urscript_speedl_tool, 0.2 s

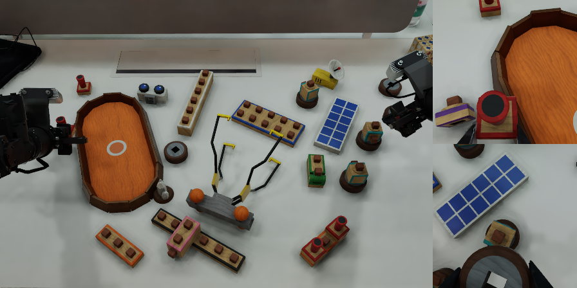R 344 574 510, -26 83 49, 88 -1 48, 51. L -338 637 519, 5 67 74, 100 -2 -6, 31. Camera 698, -1 79 61, 100 2 0

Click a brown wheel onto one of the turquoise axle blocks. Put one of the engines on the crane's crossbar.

speedl(in_tool([-0.072, -0.217, -0.059, -0.07, 0.01, 0.11]), a=5) # right
rq_move(143) # right
speedl(in_tool([-0.140, 0.160, -0.177, -0.29, 0.01, 0.22]), a=5) # left
rq_move(202) # left
